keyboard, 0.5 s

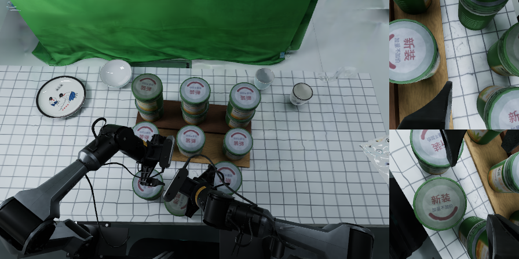R 11 760 140, -22 89 40, 48 -26 84, 0. L -77 801 201, 46 88 -11, -21 -2 -98, 98. Camera 938, 2 93 38, 100 -2 0

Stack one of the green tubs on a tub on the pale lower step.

R> f24 s47 i2 e1 j8 L> a3 f4 s26 e4 j1
